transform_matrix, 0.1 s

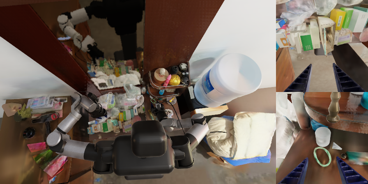R 387 -152 41, 85 24 -47, 27 -96 1, 57. L 250 297 194, -16 -17 -97, 16 -98 14, 44. Camera 73 16 1331, 32 -1 -95, -6 -100 -1
right matrix: 0.452 0.275 0.849 0.387 0.135 -0.961 0.239 -0.152 0.882 0.007 -0.472 0.041; gripper: 0.057
left matrix: 0.974 0.160 -0.159 0.250 0.133 -0.977 -0.167 0.297 -0.182 0.142 -0.973 0.194; gripper: 0.044

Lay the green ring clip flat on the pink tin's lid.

right matrix: 0.445 0.324 0.835 0.391 0.158 -0.946 0.283 -0.151 0.882 0.006 -0.472 0.037; gripper: 0.049
left matrix: 0.974 0.161 -0.159 0.250 0.133 -0.977 -0.169 0.296 -0.183 0.143 -0.973 0.195; gripper: 0.045
